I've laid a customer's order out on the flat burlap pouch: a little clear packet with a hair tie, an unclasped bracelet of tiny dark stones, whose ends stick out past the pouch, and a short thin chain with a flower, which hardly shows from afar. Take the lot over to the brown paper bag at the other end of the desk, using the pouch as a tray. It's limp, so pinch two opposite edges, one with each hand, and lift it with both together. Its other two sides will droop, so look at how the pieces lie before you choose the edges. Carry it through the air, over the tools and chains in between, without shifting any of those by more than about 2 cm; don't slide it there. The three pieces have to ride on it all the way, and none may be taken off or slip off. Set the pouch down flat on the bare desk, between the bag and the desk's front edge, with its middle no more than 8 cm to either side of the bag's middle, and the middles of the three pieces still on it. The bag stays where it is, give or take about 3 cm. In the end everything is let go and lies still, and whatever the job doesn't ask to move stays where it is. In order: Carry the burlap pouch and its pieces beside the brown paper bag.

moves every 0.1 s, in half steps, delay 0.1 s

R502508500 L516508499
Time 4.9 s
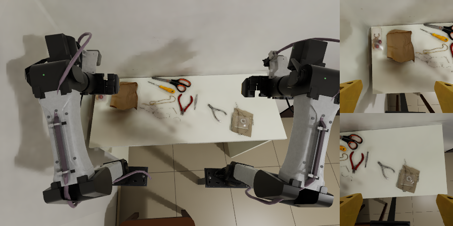C568 R581630329501590544600500498094 L444628331500587549600501498094

R506516498496502502500 L532514500498502498500
R510528497494502504490 L556522499496504496491
R512530499496502506490 L572522498498504496491
R512534499496502506495 L574522496498502496495
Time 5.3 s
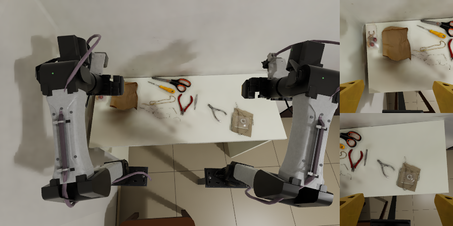C568 R582634329500591542600501497087 L450632331502589545600500495088

R510532499496502506493 L574518494500500496492
R510532499496502508493 L574516494500498496493
R512532499496502508500 L572516494500498496500
R512534499496500508492 L572518496500498496493
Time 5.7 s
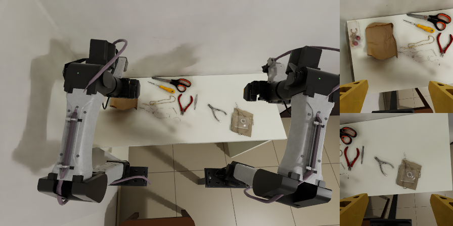C568 R584640328499593538600504494079 L464637331507591541599497490079

R510536501496500508492 L574520496498498496493
R510534501494500508500 L572522498498498496500
R510536501494500508492 L574526500496498496492
R512538501494502508493 L576530502494498496492
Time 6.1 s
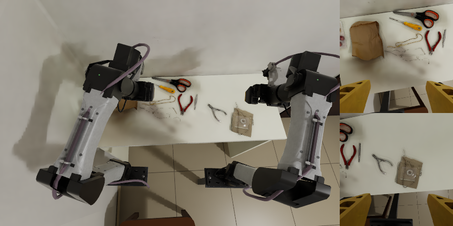C568 R586645327496594534600506493069 L477640330510591540599495487070

R512538501494502508500 L574530502494498496500
R512538501494502508492 L574528502494498496493
R512538501494502508492 L578528499494500496493
R510536501494500508500 L576526500494500494500
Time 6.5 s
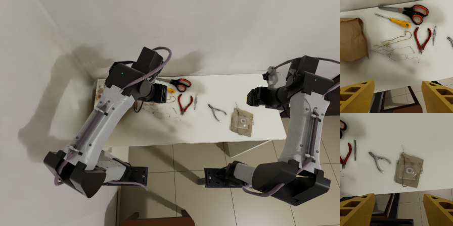C568 R589651327494595530599509490059 L490645330513593535599492485059

R510536501496500508493 L578524501496500494492
R512538501496502508493 L582520501496500494493
R512538499495502510500 L582518501496502494500
R512538499495502510492 L584514505498502492493
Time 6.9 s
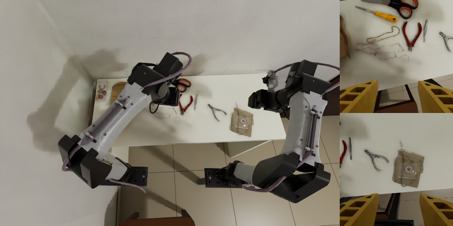C568 R591657326492596527599512488051 L502651329514594530598491483051

R512540501494502508492 L589510507499502490493
R510538499494500508500 L588508505499504490500
R510538499494500508492 L590512503497504490492
R512540499497502510492 L592514501497504490492
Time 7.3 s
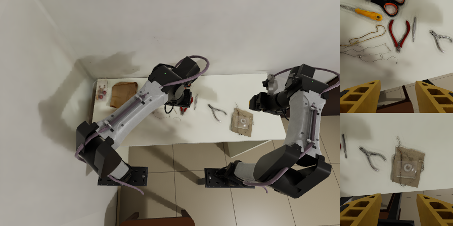C568 R593662326489597523598514486044 L513656329516595527598489481044

R512540501497502510500 L592514501497504488500
R510540499495502510493 L592516499495504488493
R510540499494502508493 L594516498495506488493
R510538499494502508500 L594518498495506488500
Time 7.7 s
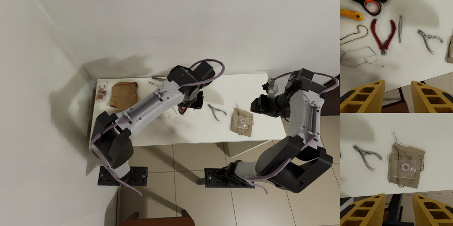C568 R596669325486597519597517483032 L527661329519595524597487479032

R510540499494502508492 L594522496495506488493
R512540499496502508492 L594524496493506490493
R512542497495502510500 L596524496493506490500
R512540497495502510500 L596528496493506488500
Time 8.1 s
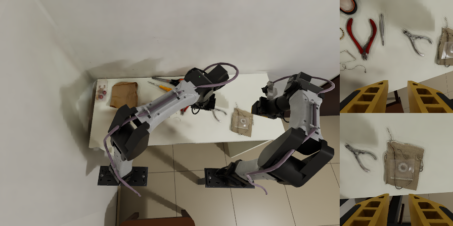C568 R598675325484597515596519481023 L540667330521596520596484476024

R510542499495502510500 L594530494493506488500
R510542499496502508500 L594530492493508488500
R506530500498502508500 L572516494495506490500
R506530498496502508500 L572518492495506490500
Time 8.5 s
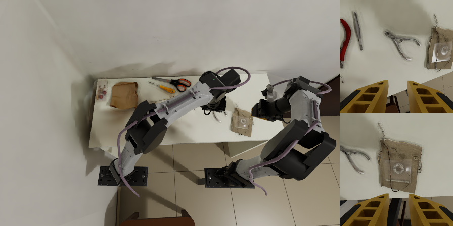C568 R600682324481597512595522479023 L553674330524596515595480474024

R506532500496502508500 L578522495497506490500
R510540497496502508500 L588534493495506490500
R506532498498502508500 L570530490496506492500
R506530498496502508500 L570532490494506492500
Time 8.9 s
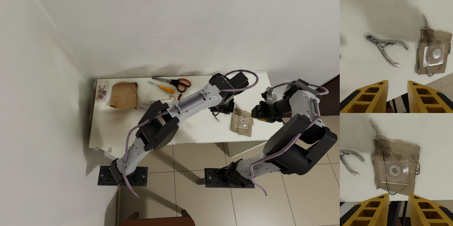C568 R602687324478597509594523477023 L563680330526596513594478472024

R506532500496502508500 L574526494495506490500
R508534500496502506500 L574530492495506490500
R506528500498502506500 L557530487494506494500
R504522498 L549524487494506494500
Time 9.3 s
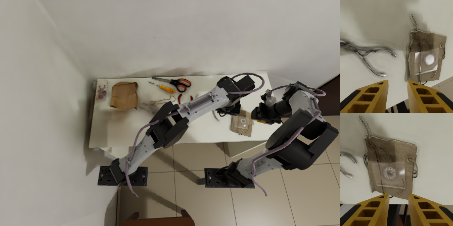C568 R603691324476597507594525475023 L572686330529595511592475471024

R504520498 L545516489496506494500
R504520498500502506500 L541514488498504494500
R502518498498502506500 L537514486496504494500
R500516500 L533512486496504496500
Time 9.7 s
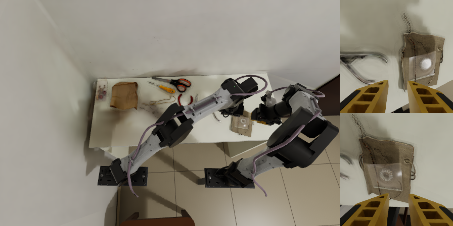C568 R604693323475597506593525474023 L577690330531595509592473470024

R500514500 L529510488496504496500
R502512502 L525508488
R502512500 L525508486498504496500
R500514500 L525508486498504496500
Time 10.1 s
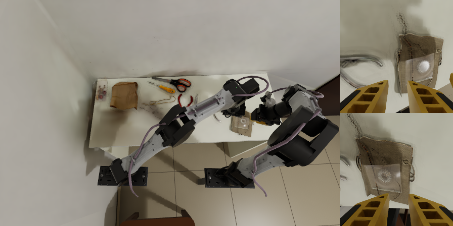C568 R604695323475597505593526474023 L579691330531595508591472471024

R500514498500500506500 L525508486498504496500
R500512498 L521506487
R500510498 L515504487
R498506500 L513502487
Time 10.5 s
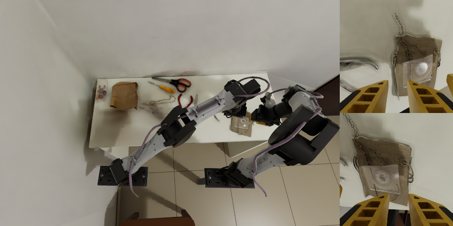C568 R604696323474597505593526473023 L581693330532595507591472470024

R498504502 L513500487
R498504502 L513500487
R498504502 L513500489
R498504502 L508502494
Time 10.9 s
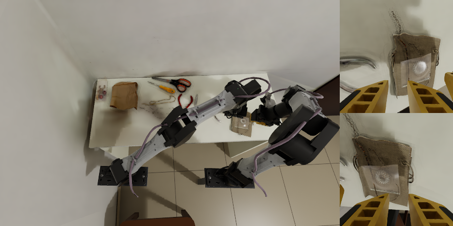C568 R604696323474596505593527474023 L582692329532594507591471470024

L504502498
hold
hold
hold
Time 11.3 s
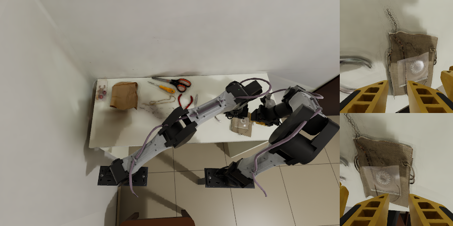C568 R604696323472596505592528474023 L583693329533594506590470469024

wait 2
R502512496498502498500 L504514496500500504500
R502524494 L510528491502502506500
R502522492498502496500 L508528492
R501522490 L504530494502502506500
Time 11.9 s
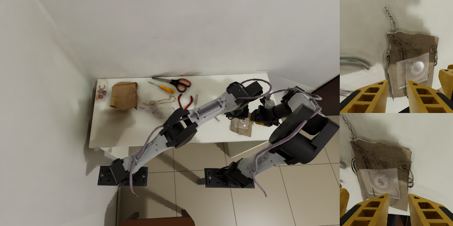C568 R604699323473596506592528474023 L584695328532595505590471469024

R504520494 L502526500504500506500
R504520494 L500526504504498506500
R502520494 L498526504504498506500
R502518494 L500520504504500504500
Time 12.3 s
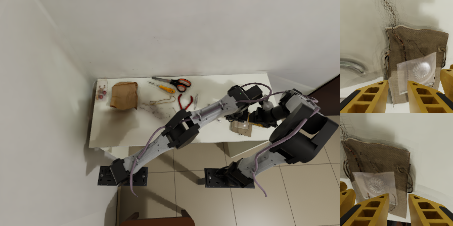C568 R604702323473596507592528474023 L584699327530595504591473468024

R504516494 L500516504506500504500
R504514494 L500516506506500502500
R504514494 L500516506506500502500
R504514494 L494522502504500506500
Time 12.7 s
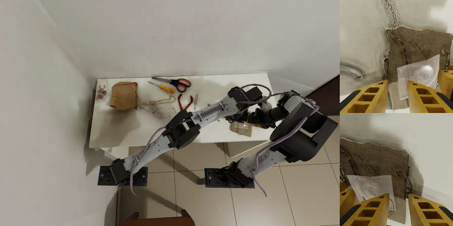C568 R604704323473596507592528474023 L585701327530595505591473468024

R504510494 L492518502504500506500
R502508494 L494518500504500506500
R502508494 L494518500
R502508494 L492518500
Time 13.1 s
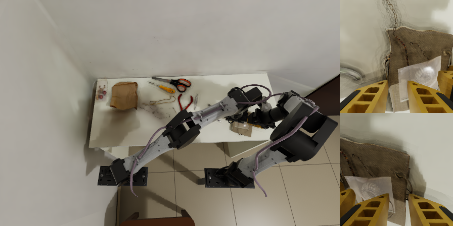C568 R604705323473596507592528474023 L585702327530595506591473468024

R502508494 L492518500
R502508494 L492518502
R502508494 L494514500
R502508494 L494510500
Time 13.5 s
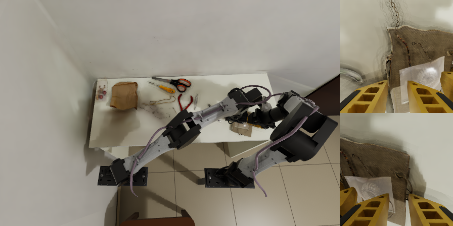C568 R604705323473596507592528474023 L585703327529595507591474468023

R502508494 L494510500
R504498494 L496502500
R504490494 L496496498
R504490494 L498494500
R506492496 L502494502
R506494496 L502496502
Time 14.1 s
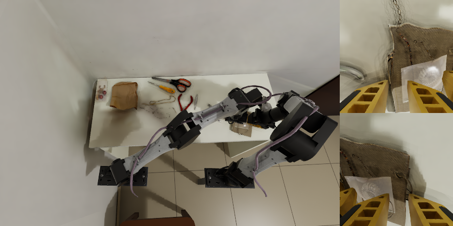C568 R604705323473596507592528474023 L584703327527596506592476468023

R506498496 L502498502
R506498496
R506498496
R506496496
R506498496
R506498496
R506498496
R504496498
R504496498
R504496498
R504496500
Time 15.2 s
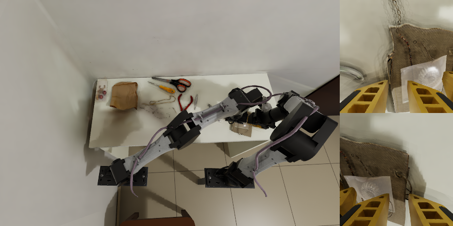C568 R604705323473596506592527473023 L584703327527596507592476468023

R504498500
R502498502
R502496502
R502496502
R502498502
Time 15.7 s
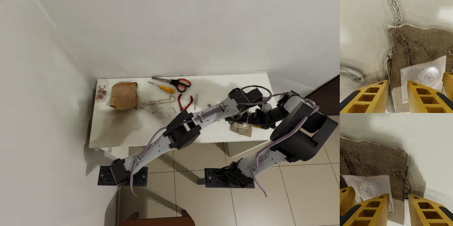C568 R605705322474596506593527473023 L585703327527596507592476468023

R500498504
R500498504
R500494504 L500496500
R500490504 L500494500
R500490504 L500494500
R502492506 L500494500
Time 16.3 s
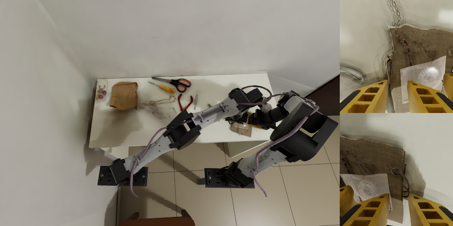C568 R605705322475597504593526473023 L585703327527596507592476468023

R500494508 L500496502
R500496508 L500498500
R501496510
R500496508
R500496508
R500496508
R499496510
R498496508
R498496508
R496496506
R496496506
R498498506
R498498504
